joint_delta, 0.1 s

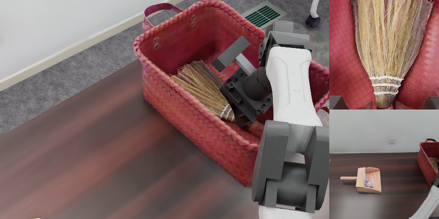R joints -21 151 143 -69 -24 -56, 512 -156 29, 34 30 -89, 63 -78 -3, 40. Camera -21 142 777, 62 -13 -78, -21 -98 0

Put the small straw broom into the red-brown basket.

R500502505497500500512
